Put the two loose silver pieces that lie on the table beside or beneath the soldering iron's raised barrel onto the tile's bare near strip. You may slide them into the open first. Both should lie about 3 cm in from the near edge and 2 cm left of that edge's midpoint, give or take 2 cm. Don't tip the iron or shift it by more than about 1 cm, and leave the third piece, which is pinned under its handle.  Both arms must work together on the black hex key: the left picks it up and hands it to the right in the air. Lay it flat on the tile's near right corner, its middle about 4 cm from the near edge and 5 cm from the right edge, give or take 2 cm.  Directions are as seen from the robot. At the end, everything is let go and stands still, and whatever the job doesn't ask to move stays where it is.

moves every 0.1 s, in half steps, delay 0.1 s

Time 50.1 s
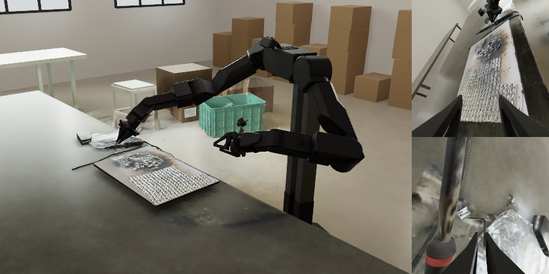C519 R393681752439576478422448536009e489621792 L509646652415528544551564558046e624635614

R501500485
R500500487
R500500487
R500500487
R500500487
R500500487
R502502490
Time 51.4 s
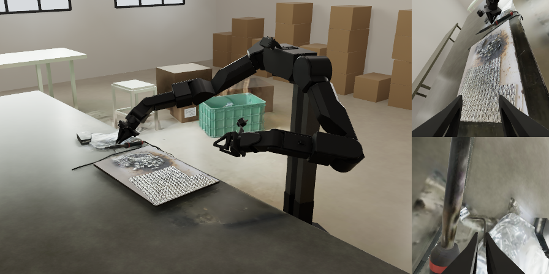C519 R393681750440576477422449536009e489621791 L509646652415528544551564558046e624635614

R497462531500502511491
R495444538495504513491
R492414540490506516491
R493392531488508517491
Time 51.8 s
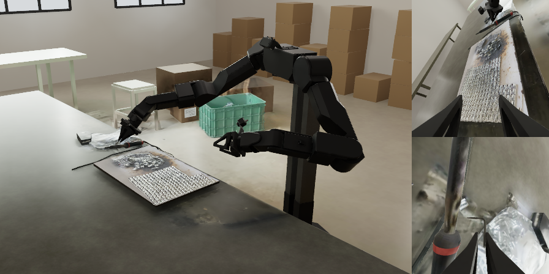C519 R395676755438575478424448539009e493625797 L509646652415528544551564558046e624635614

R505392517482506519491
R516400510481506518491
R535426498474508512491
R546440485467508509491
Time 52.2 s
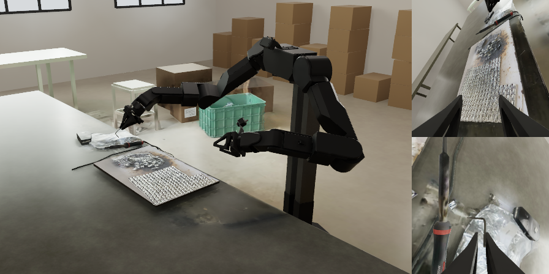C519 R399662756433568471429451551009e500632804 L509646652415528544551564558046e624635614

R554454475467508509491
R561460467467508509491
R542464466478502509491
R543464469478502509491
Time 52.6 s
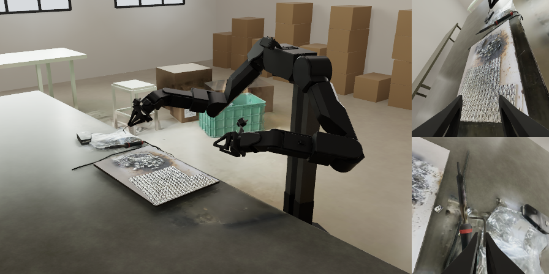C519 R410660751431561462432463563009e511644805 L509646652415528544551564558046e624635614

R548458473469508508491
R542468477476504506491
R548484468477502504491
R547474475468508506491
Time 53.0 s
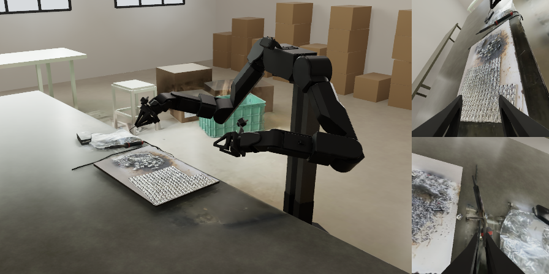C519 R418657746429554455436474572009e520652802 L509646652415528544551564558046e624635614

R561494467466508507491
R560518462466506505491
R540512476477504504491
R528518487479506505491
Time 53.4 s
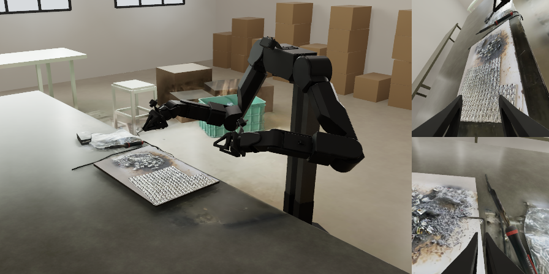C519 R429663738427544448439491578009e531660797 L509646652415528544551564558046e624635614

R521520489476508506491
R525530490480506501491
R518536492492504499491
R505530504
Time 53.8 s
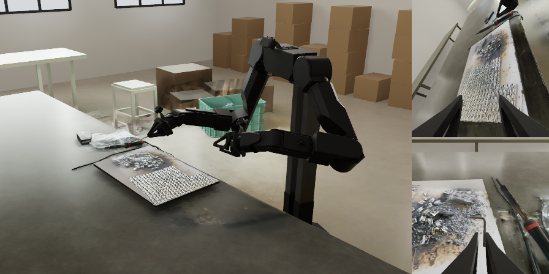C519 R432668735424535445441501581009e538664794 L509646652415528544551564558046e624635614

R502528507
R506528502
R504522501
R504516499
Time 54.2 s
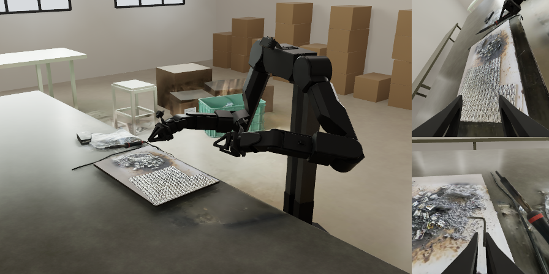C519 R433673736423535446443501582009e540664794 L509646652415528544551564558046e624635614

R502514501
R503514499
R503516499
R504514499
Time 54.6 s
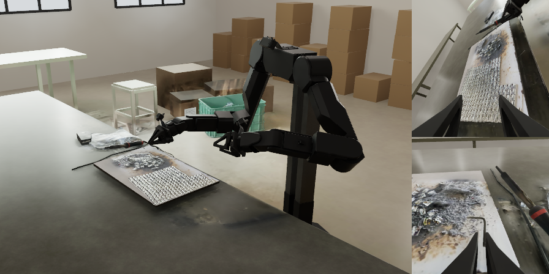C519 R432676736423534446443501582009e540665794 L509646652415528544551564558046e624635614

R504510499
R503504499
hold
R501496498
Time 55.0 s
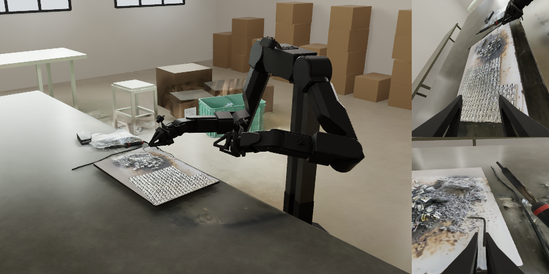C519 R433678736423535446443501582009e540665794 L509646652415528544551564558046e624635614

R501494498
R500494500
R500494500
R500494500
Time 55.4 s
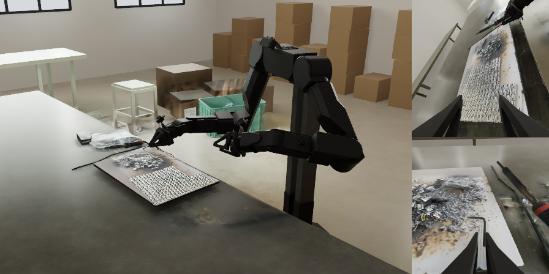C519 R433678736423535446443501582009e540665794 L509646652415528544551564558046e624635614

R500494500
R500494500
R501494503
R499494502
R499496502
R501496503
R499496504
R499496504
R499496502
R499496502
R499496502
R499496504
R499496502
R499496502
R500496500
R500496500
R500496500
R500496500
R500502500
R502508501
R501512503
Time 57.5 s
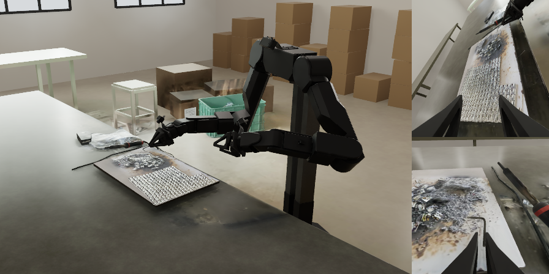C519 R433678735423534446442500582009e540665794 L509646652415528544551564558046e624635614

R501518503
R499520502
R501522503
R501524503
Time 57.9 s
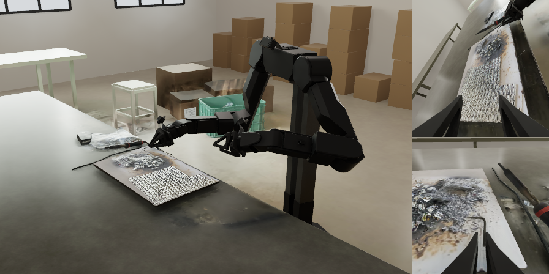C519 R433679735423533446442500582009e540665794 L509646652415528544551564558046e624635614

R501526503
R501526503
R501526504
R501526504
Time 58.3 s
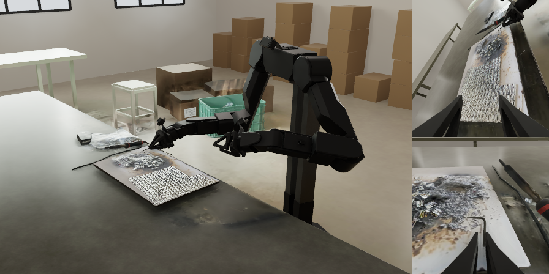C519 R433681735423533446442500582009e540665794 L509646652415528544551564558046e624635614

R501526504
R502524505
R502524505
R502524505
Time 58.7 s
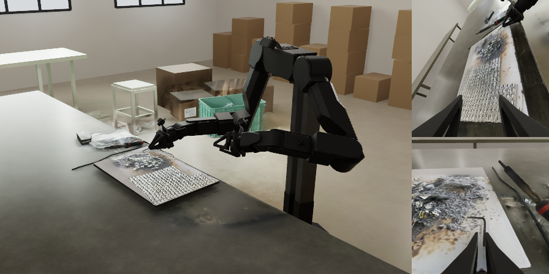C519 R433681735422531445442500582009e540665794 L509646652415528544551564558046e624635614

R502524505
R503524503
R500500500500500500492
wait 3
R500500500500500500515
R500500500500500500515
R500500500500500500512
R499496502
R499496502
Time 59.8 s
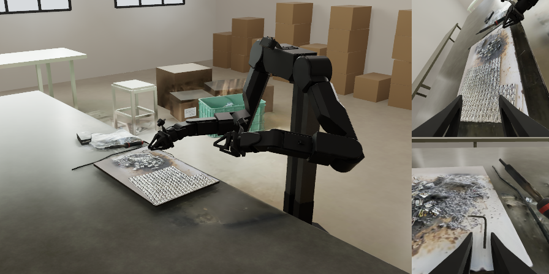C519 R433681735423532445442500582022e540665794 L509646652415528544551564558046e624635614

R499496502
R499496502
R502470505
R507442509
R494428506495500490518
R473424503495502479518
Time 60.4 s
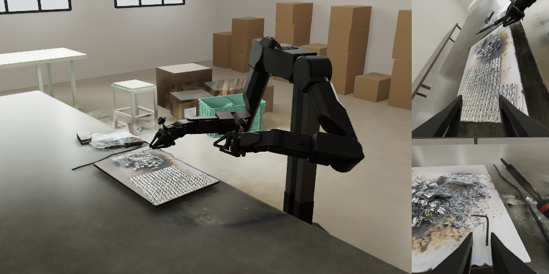C519 R436678735426539445442504581029e539664793 L509646652415528544551564558046e624635614

R449424494494502475531
R437416481490502475523
R437432481489504471533
R445454480491502465522
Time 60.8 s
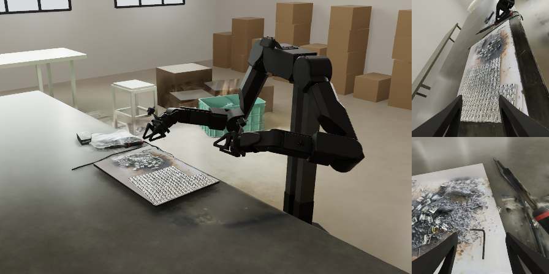C519 R427668735437555445445517582070e528660789 L509646652415528544551564558046e624635614

R452472474490502462529
R448476473489502464519
R455498471489504471511
R462512476489506479500
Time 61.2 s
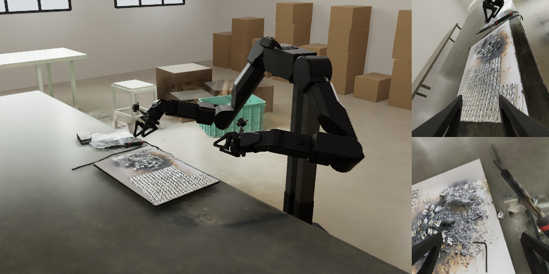C519 R419665732450567445452533582098e516653783 L509646652415528544551564558046e624635614

R477522477490504481500
R480516478491504484500
R483496481493502491500
R485490482492502493500
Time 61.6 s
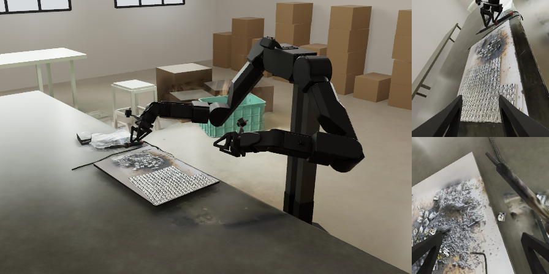C519 R416671730456571444458539582099e511650781 L509646652415528544551564558046e624635614

R485494484493502495500
R485496482493502495500
R485496482494502494500
R486494480492502493500
